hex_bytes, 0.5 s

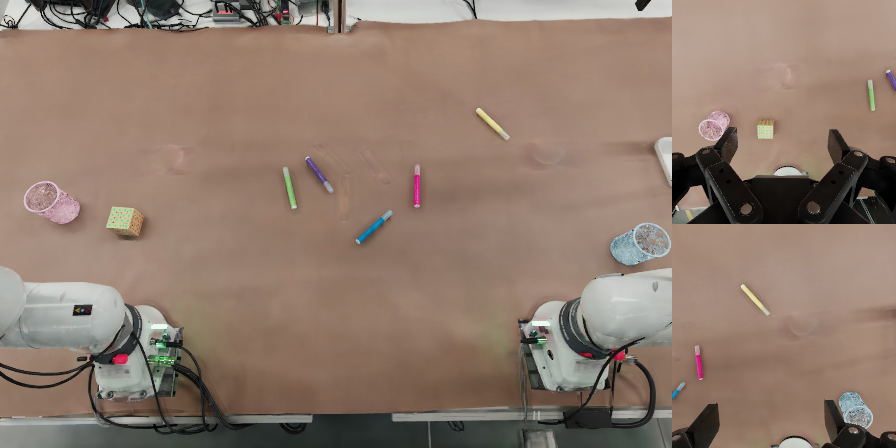R 585 542 609, -7 99 -8, 100 7 -3, 84. L -497 540 625, 2 100 -5, 100 -2 -6, 85. Camera 1038, -1 94 35, 100 1 0

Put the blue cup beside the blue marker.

68C90992F7F77DA8955806A779298B7FE7D5803000
